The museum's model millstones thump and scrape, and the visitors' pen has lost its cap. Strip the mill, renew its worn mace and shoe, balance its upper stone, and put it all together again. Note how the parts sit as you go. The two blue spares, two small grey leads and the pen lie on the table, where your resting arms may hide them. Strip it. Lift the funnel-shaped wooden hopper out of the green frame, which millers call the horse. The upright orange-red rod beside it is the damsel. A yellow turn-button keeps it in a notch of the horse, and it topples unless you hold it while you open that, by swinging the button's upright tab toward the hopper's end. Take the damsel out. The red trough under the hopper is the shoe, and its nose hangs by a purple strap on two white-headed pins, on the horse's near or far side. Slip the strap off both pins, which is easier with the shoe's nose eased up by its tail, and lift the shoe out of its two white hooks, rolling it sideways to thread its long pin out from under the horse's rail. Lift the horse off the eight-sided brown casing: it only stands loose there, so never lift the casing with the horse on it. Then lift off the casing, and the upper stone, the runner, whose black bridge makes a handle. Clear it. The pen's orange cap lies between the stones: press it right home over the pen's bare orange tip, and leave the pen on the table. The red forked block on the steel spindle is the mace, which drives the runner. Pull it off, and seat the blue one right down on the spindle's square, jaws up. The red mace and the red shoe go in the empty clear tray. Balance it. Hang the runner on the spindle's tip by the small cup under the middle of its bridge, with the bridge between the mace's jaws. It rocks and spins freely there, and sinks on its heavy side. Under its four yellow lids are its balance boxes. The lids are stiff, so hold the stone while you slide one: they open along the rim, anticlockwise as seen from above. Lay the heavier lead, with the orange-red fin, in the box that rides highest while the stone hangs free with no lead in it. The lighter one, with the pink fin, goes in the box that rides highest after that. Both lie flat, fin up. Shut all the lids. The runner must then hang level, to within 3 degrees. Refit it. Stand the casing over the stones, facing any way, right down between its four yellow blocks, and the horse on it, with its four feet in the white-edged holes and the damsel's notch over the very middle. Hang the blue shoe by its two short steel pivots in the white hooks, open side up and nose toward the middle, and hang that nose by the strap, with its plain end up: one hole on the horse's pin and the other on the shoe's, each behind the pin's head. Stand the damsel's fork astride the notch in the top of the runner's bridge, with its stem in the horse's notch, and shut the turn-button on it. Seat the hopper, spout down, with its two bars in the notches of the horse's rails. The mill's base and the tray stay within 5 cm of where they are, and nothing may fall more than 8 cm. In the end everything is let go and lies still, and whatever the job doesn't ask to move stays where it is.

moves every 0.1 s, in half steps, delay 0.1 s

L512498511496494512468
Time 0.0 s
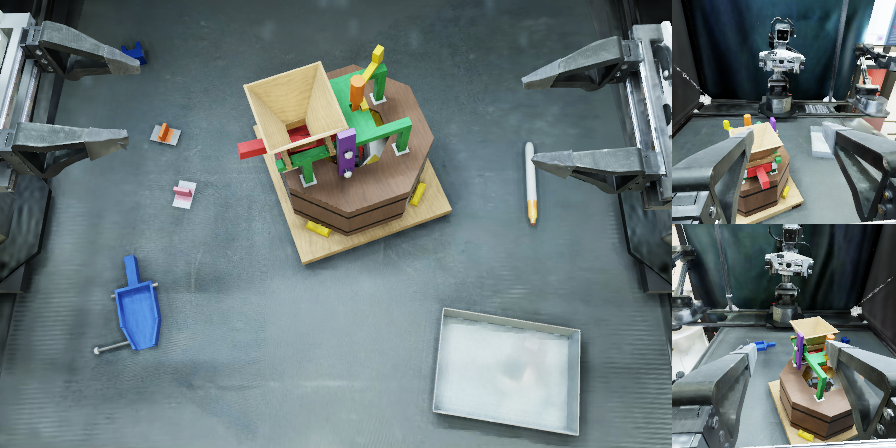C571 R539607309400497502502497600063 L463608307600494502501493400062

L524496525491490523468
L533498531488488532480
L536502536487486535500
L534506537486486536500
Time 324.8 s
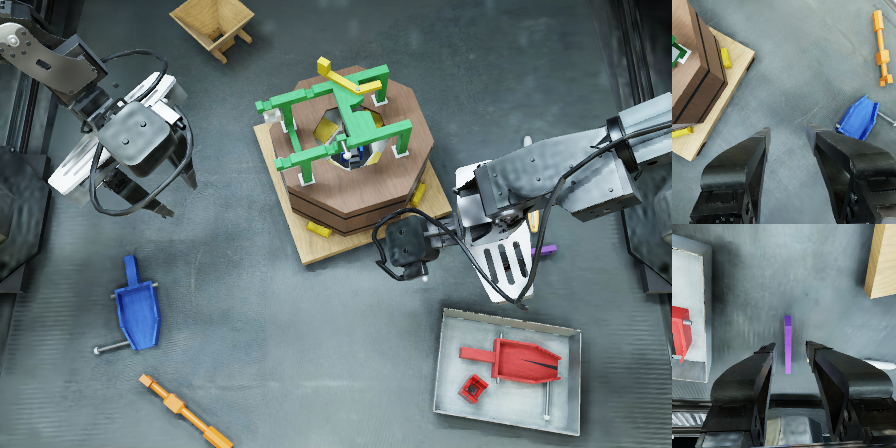C571 R547673299520598509483495598026 L454656303544583466438501422031

L438568479488538503500
L437568474488538503500
L436564476487536502500
L456544481489522505500
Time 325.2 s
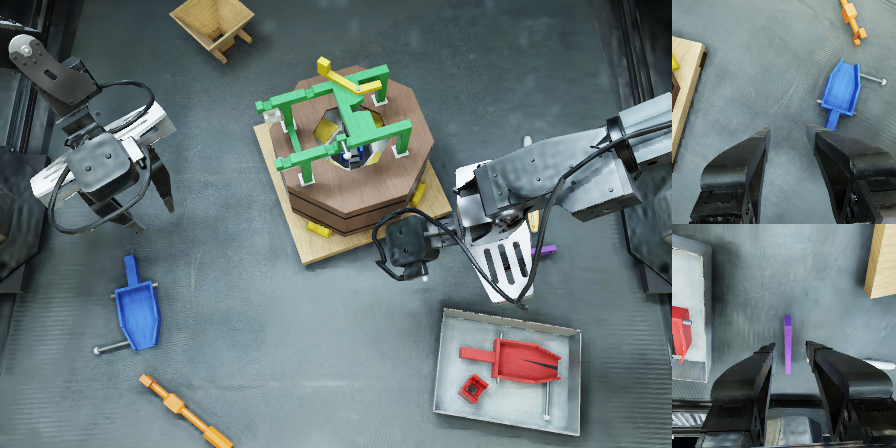C571 R547673299520598509483495598026 L444666302535581454419501441031

L459540482489518505500
L458540480491522504500
L456542481491522504500
L467530483492514506500
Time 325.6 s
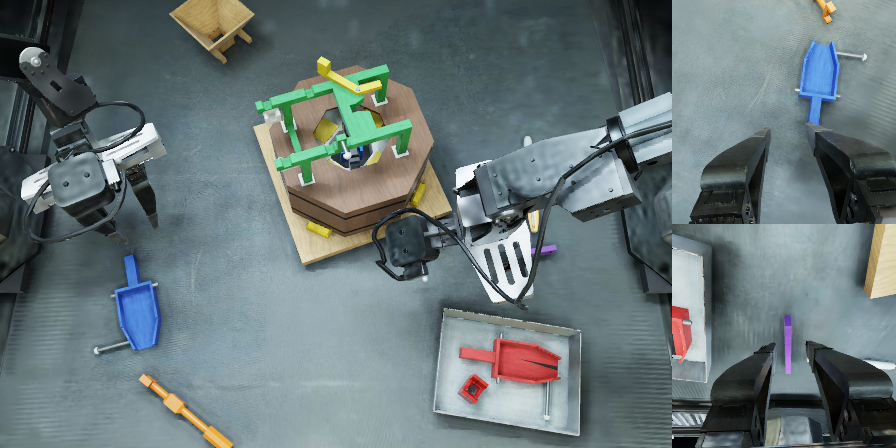C571 R547673299520598509483495598026 L437673300528580447411501455031

L473526484492510506500
L473524484491512504500
L473524484492512506500
L475520488492508506500
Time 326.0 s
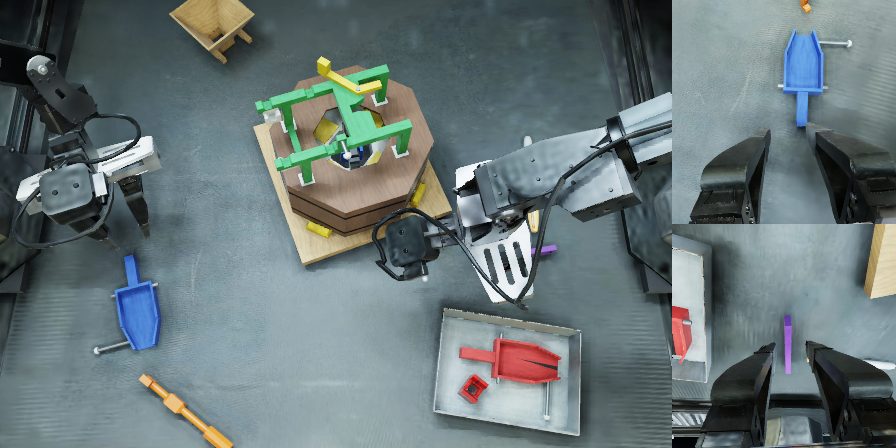C571 R547673299520598509483495598026 L434676299523580444407502463031

L477520487492508506500
L474518486492508506500
L475518488493508504500
L477516487493506504500
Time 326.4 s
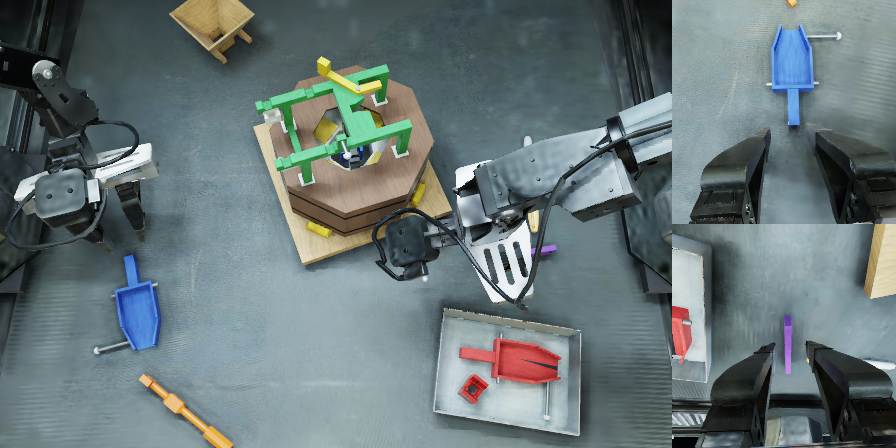C571 R547673299520598509483495598026 L432679299520579442405502469031

L482512488493502504500
L486510490493500507500
L489508491494498506500
L489506491493498507500
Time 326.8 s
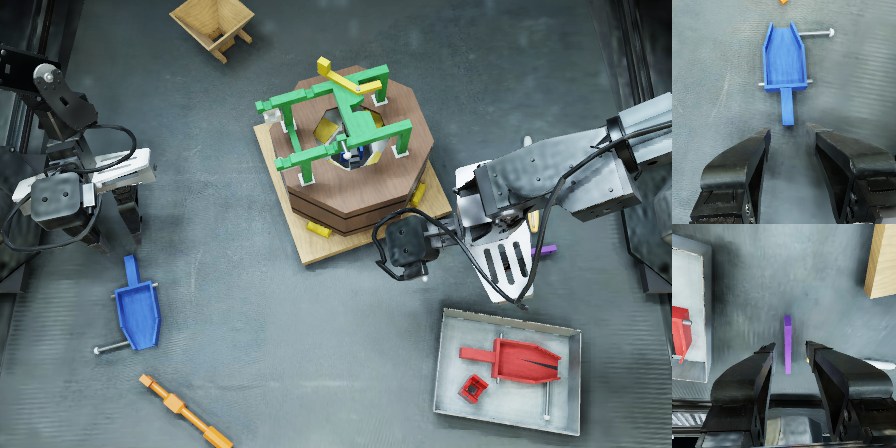C571 R547673299520598509483495598026 L430680299519579442404502472031

L489506491494498506500
L489506491493498504500
L489506491493498504500
L490506492494498506500
L489504491494498506500
L489506491494498506500
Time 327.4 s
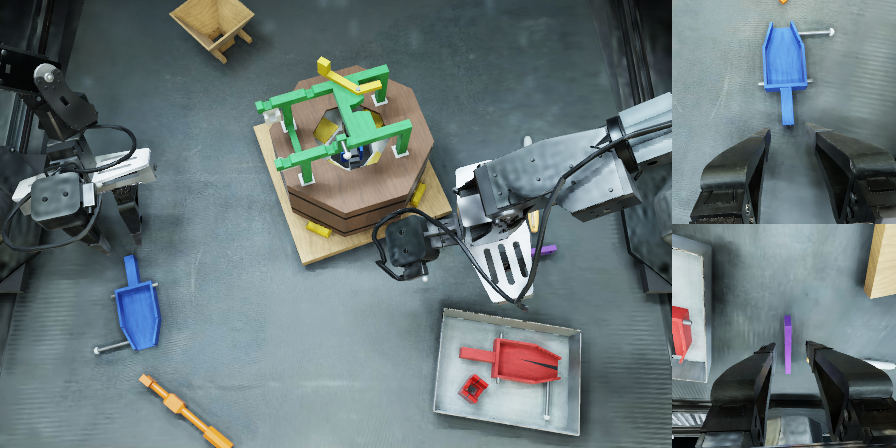C571 R547673299520598509483495598026 L430680299519579442404502472031

L489506491494498506500
L489506491494498506500
L491504489493498504500
L491504489493498504500
L489506491494498506500
L489506491494498506500
L489506491494498506500
L491504489493498504500
L489506491494498506500
L489504491494498506500
L489504491494498506500
L489506491494498506500
L491504489493498504500
L491504489493498504500
L491506489494498506500
R507522500 L492520474491498508500
R512544499 L494536458488498508500
R520552501 L493542454490498507500
R520550501 L492540460493498507500
R516532499 L491526472494498506500
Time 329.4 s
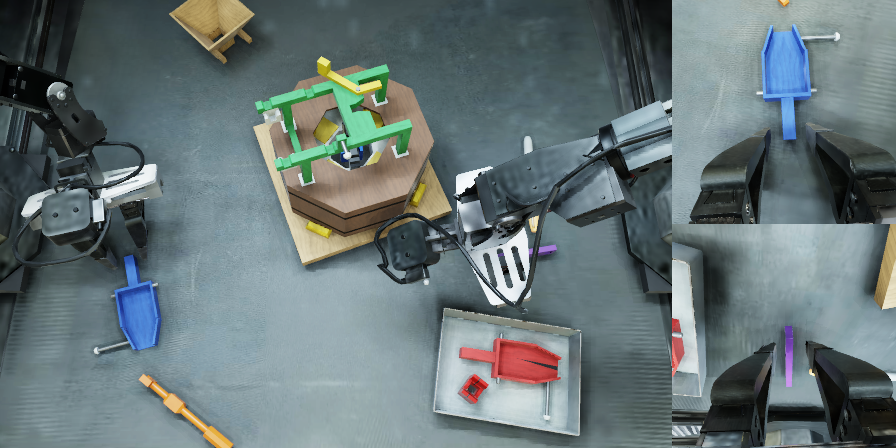C571 R548679299518598508483495598026 L432684295519578440404501471031

R512516499 L487514480494498506500
R510508501501498497474 L486508486494498506468
R512506499499498496474 L484508487494500506468
R512506499499498496487 L484508487494500506482
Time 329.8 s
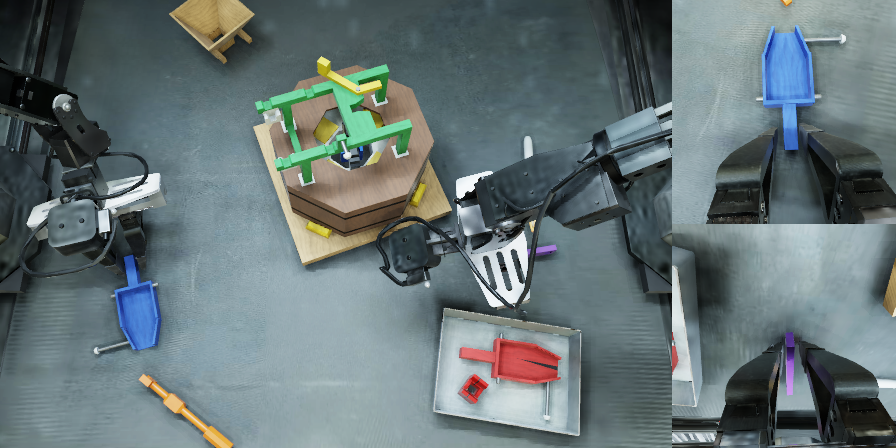C571 R548681299518598508482495598009 L432686293519578440404501471015

R512506499501500497495 L484506487496500508490
R509506499501500497495 L485506488496500508490
R510506501501500497495 L484506487494500506490
R509506499 L485506488494500506490
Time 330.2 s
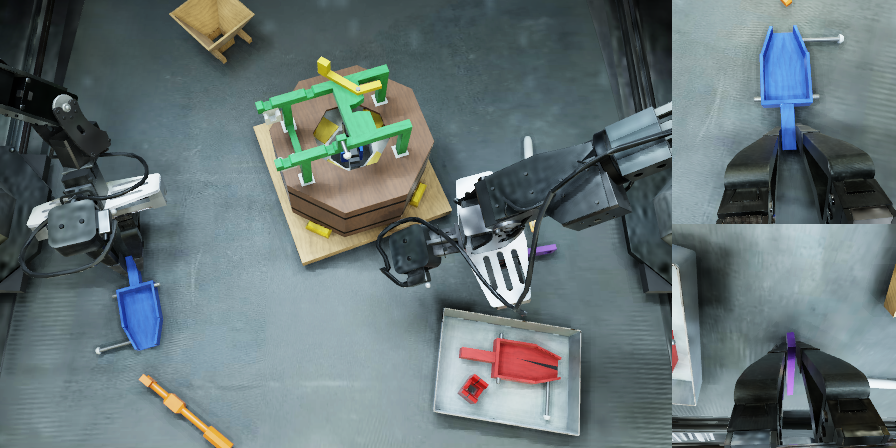C571 R548681299518598508482495598006 L432686293519578441404501470011

R510506501 L485506488494500506490
R504470499 L489470491494500506490
R499432498500500500495 L494432492494500506490
R486404500497498514495 L508406502501488502490
R473396503496496529495 L521400513509478499490
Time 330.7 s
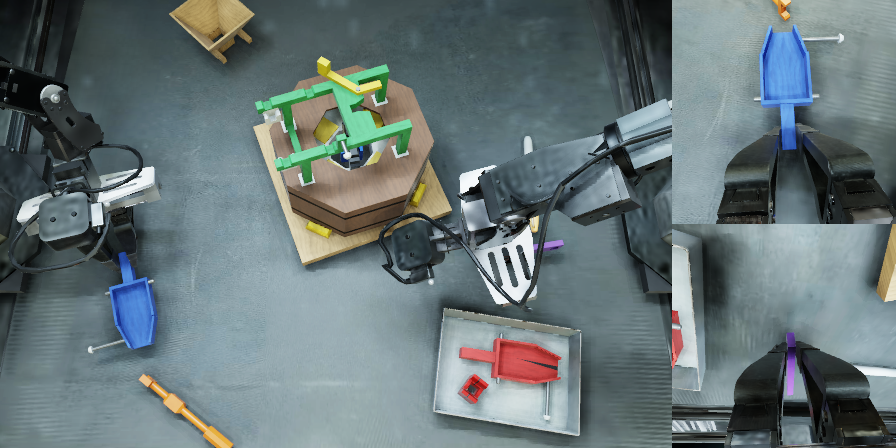C571 R549675299518598508482495598006 L432679293519578441405500468011

R471418507494492538495 L528414520515470497490
R472438509493490540495 L532430522517468496490
R472452512493492540495 L534442523518464498490
R472456512493492540495 L538444525519462497490
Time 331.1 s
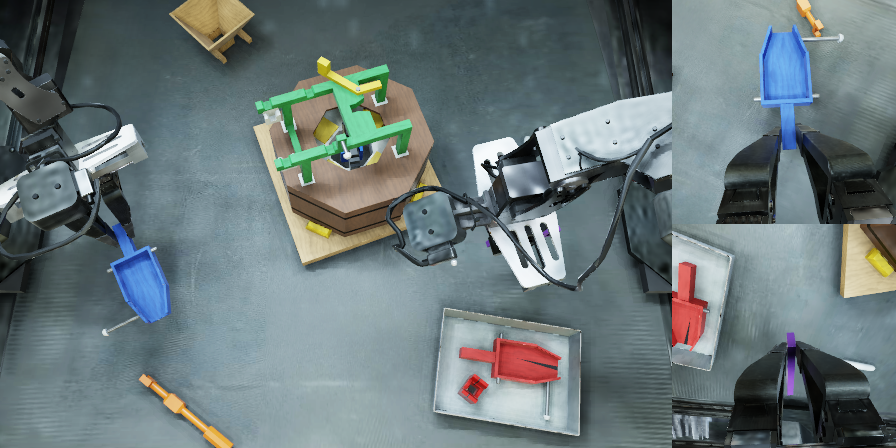C571 R544661299496600505477494597006 L437664297532583454413506450011

R471458510492492542495 L541444526518464495490
R471458510492492542495 L541442526520464494490
R468456509492494542495 L540442528521462496490
R469456508492494542495 L541442526521464496490
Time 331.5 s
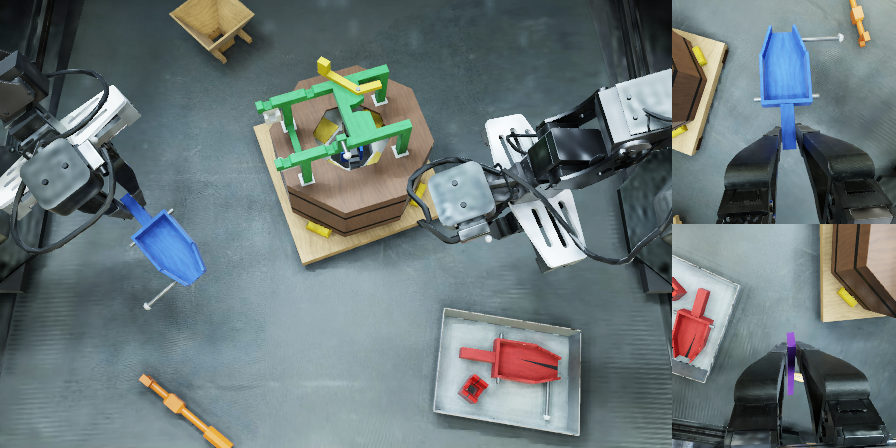C571 R538652300471596499472492596006 L444653302544586474429516431011

R469458511492494542495 L542444527521464496490
R469458511492494542495 L543444529521464496490
R468458509492494542495 L543444529521464496490
R468456509489494541495 L543444529522464497490
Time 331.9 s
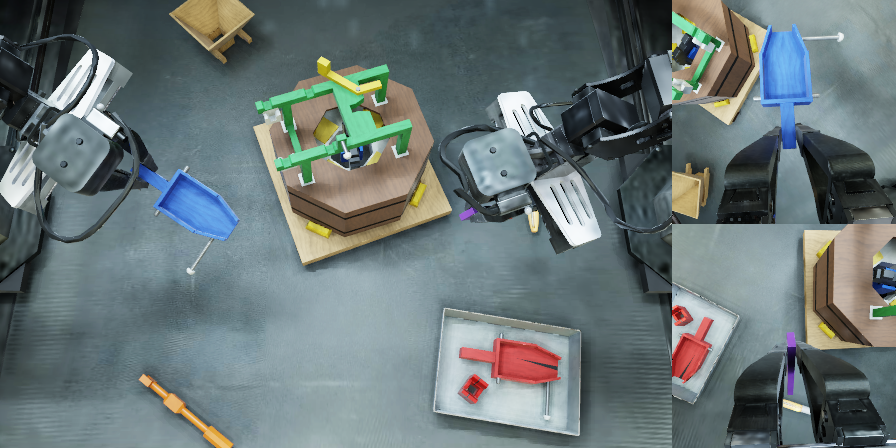C571 R533644301447584492467488594006 L451643307551586496449527418011

R469460508489494541495 L542444530522464497490
R470460513489496541495 L540446528525464498490
R471464510488498539495 L542448530524464496490
R469468511487498538495 L540452528524464496490
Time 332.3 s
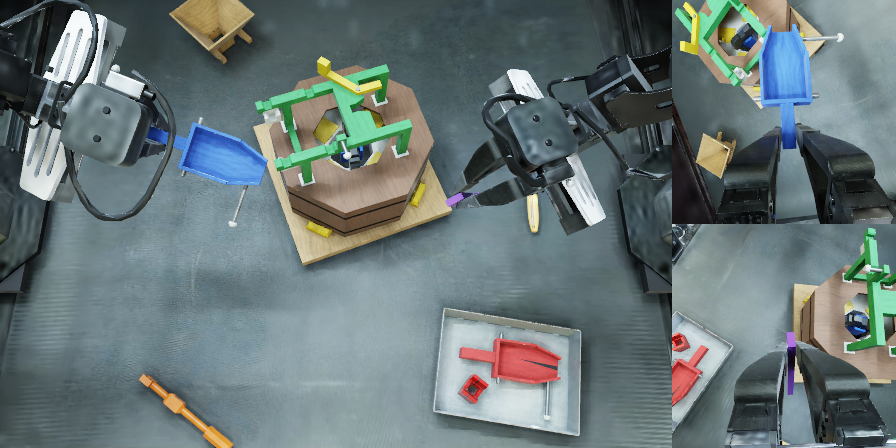C571 R528636302428567484463483591006 L458632313552583519471538412011

R471472510484498537495 L540460531524462496490
R471476510483498535495 L540466531523460499490
R471486510481498537495 L539480529522460497490
R471492510480496535495 L539494529524460496490
